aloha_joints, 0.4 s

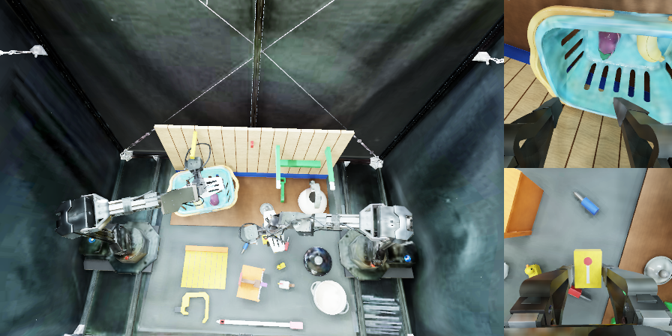R joints -9 7 20 6 52 -24, 39 -76 85, -5 18 -98, 97 22 -1, 34. L joints 19 -8 21 -152 -63 84, 200 155 191, 48 -13 -86, -20 95 -25, 56. Camera -216 12 1228, 44 -1 -90, 2 -100 2
[0.339, -0.145, 0.363, -2.656, -1.102, 1.464, 0.88, -0.150, 0.119, 0.353, 0.101, 0.908, -0.411, 0.53]

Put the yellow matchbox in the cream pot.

[0.339, -0.145, 0.363, -2.656, -1.102, 1.464, 0.88, -0.151, 0.105, 0.340, 0.099, 0.907, -0.399, 0.00]
